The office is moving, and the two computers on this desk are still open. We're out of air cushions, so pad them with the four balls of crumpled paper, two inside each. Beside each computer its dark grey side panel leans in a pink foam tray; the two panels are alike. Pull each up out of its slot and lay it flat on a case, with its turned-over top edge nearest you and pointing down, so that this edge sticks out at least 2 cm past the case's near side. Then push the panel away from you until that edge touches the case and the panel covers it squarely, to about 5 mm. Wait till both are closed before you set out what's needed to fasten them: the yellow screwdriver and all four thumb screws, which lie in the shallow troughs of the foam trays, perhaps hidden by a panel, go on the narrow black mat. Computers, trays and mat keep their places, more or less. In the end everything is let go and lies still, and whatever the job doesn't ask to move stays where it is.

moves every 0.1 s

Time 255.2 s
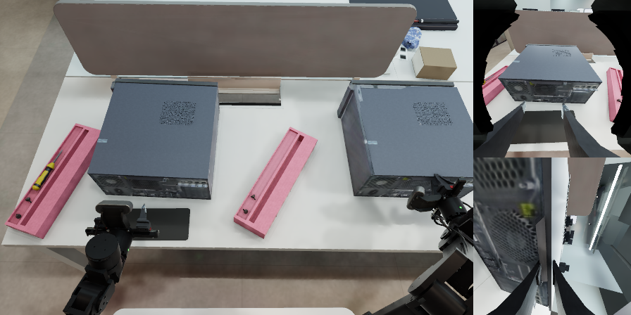C560 R644710360504526597500403526018 L430697332505533594600500495059

R495501486
R495502482
R494503480
R492503481
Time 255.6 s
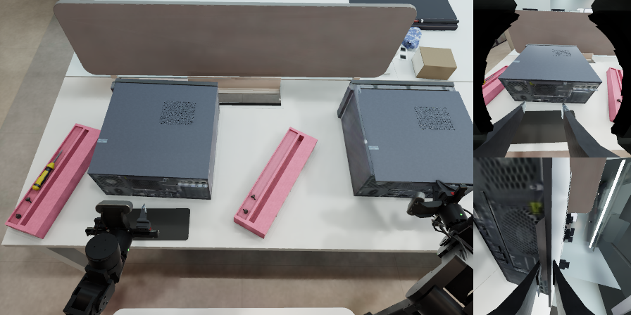C560 R644711355507526596501403526018 L430697332505533594600500495059

R490503481501497500490
R489504482501496500490
R491502488501496500490
R492501494500495500490
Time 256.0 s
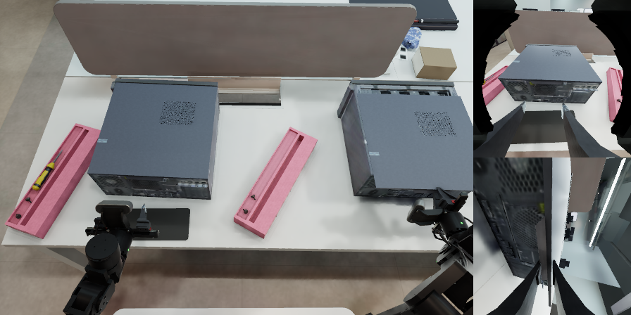C560 R643711350507526596501403526017 L430697332505533594600500495059

R492500497500495500490
R492500497500495500490
R491501497501496500490
R491501497501496501490
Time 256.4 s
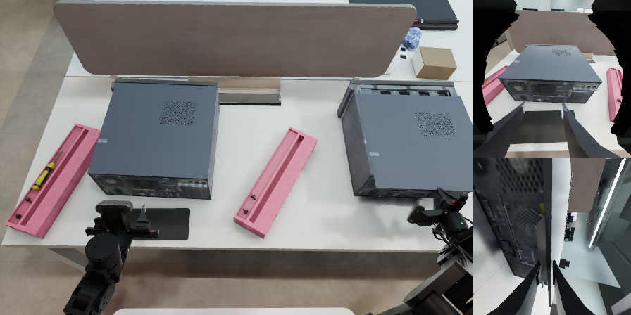C560 R643711350507526596501403526017 L430697332505533594600500495059

R492500498501496500490
R493500499500496500490
R494500500500497500490
R495501501
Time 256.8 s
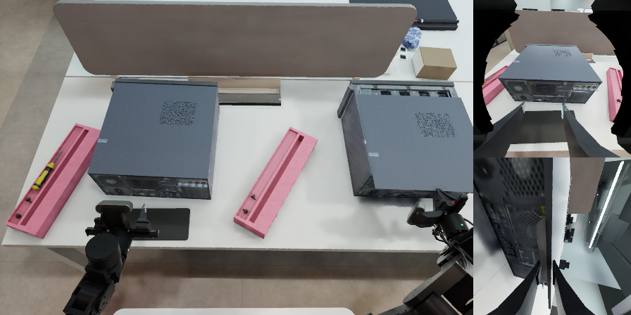C560 R642711349506526596501403526017 L430697332505533594600500495059

R496501501
R496501501
R497500501
hold
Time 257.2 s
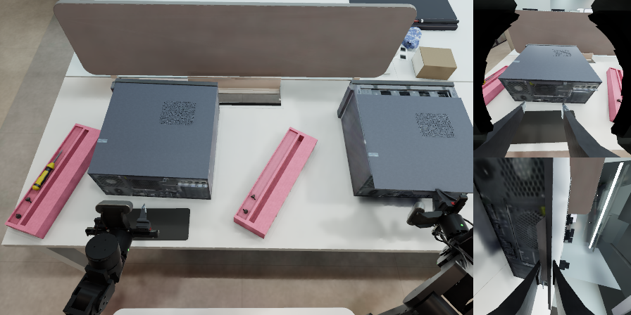C560 R642711349505526596501403526017 L430697332505533594600500495059

hold
R499500500500499500519
R499500500500499500519
R501499501501500500515
R508501500499504499500
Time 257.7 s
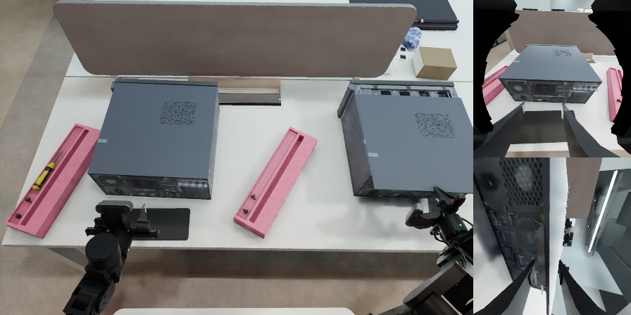C560 R640711349500525597500403525035 L430697332505533594600500495059

R508501499499505499500
R507501499499504499500
R503497486
R500493473500501501500
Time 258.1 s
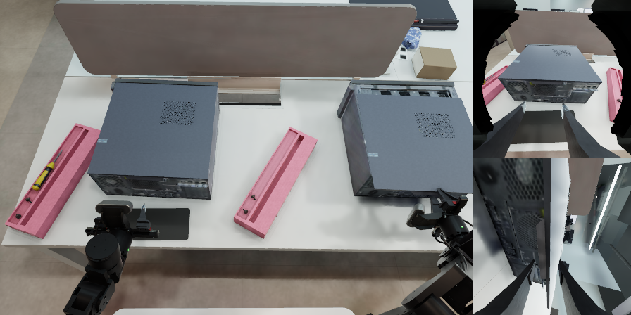C560 R641710346504525597500403525036 L430697332505533594600500495059

R499491474500503512500
R497493482500505522500
R495493488501508535508
R496491490501511542508
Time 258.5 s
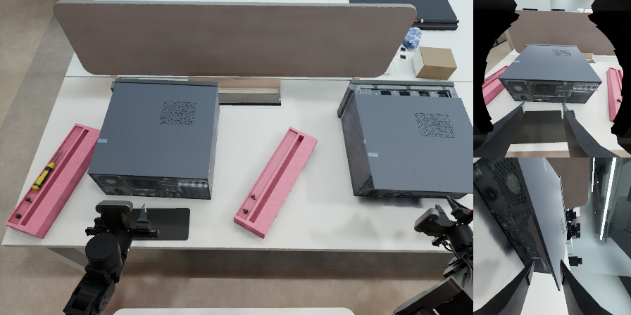C560 R641706339505527596531408524041 L430697332505533594600500495059

R497490490501512546509
R497489490501513547505
R497489490501513547507
R497489491501513547505
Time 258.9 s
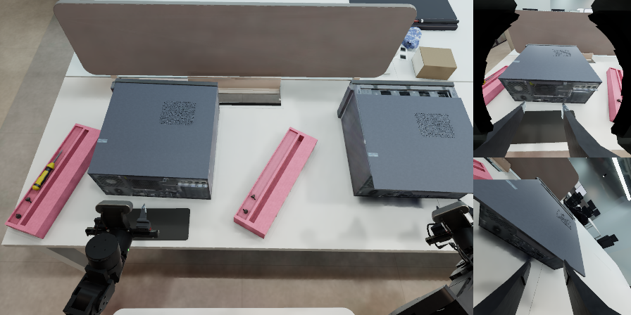C560 R641702335506530595579440514051 L430697332505533594600500495059

R497489491501513547507
R496489491501512546505
R496491492501510539506
R496493493501509533500
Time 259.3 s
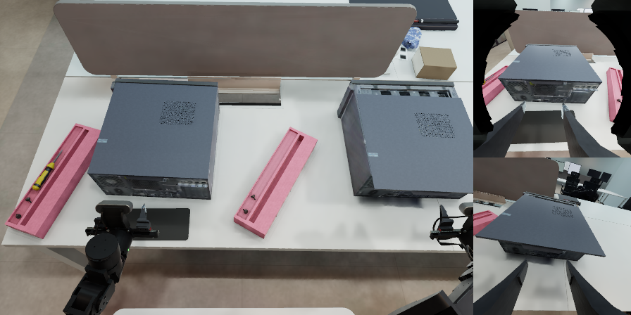C560 R640698332505533594599487499059 L430697332505533594600500495059

R497496496501505520500
R498498498501501509500
R498498500
hold
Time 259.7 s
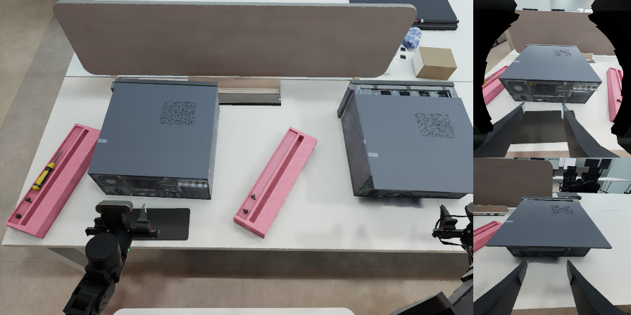C560 R640697332504533594600499496060 L430697332505533594600500495059

hold
hold
hold
hold
